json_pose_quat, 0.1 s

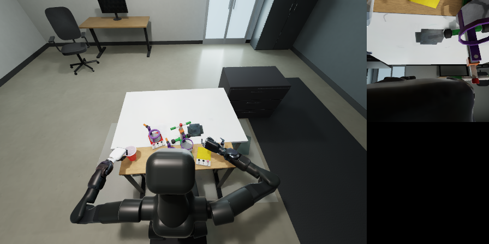R 476 -195 231, 80 16 -57, -18 98 3, 52, tips -55 86 167, -60 155 180, -50 91 113, -69 94 108, -86 95 101. L 389 407 125, 20 -6 -98, 92 -33 21, 5, tips -4 123 149, -3 155 158, 16 107 102, 27 112 103, 43 113 105. Camera -95 -35 1141, 63 1 -78, 2 -100 0
{"right": {"position": [0.476, -0.195, 0.231], "rotation": [0.460, -0.073, 0.883, 0.053], "gripper": 0.052, "thumb": [-0.055, 0.086, 0.167], "index": [-0.060, 0.155, 0.180], "middle": [-0.050, 0.091, 0.113], "ring": [-0.069, 0.094, 0.108], "little": [-0.086, 0.095, 0.101]}, "left": {"position": [0.389, 0.407, 0.125], "rotation": [0.083, 0.812, 0.574, 0.063], "gripper": 0.005, "thumb": [-0.004, 0.123, 0.149], "index": [-0.003, 0.155, 0.158], "middle": [0.016, 0.107, 0.102], "ring": [0.027, 0.112, 0.103], "little": [0.043, 0.113, 0.105]}}

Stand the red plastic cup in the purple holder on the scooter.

{"right": {"gripper": 0.058, "thumb": [-0.055, 0.087, 0.167]}, "left": {"position": [0.390, 0.404, 0.128], "rotation": [0.086, 0.815, 0.570, 0.063], "gripper": 0.002}}
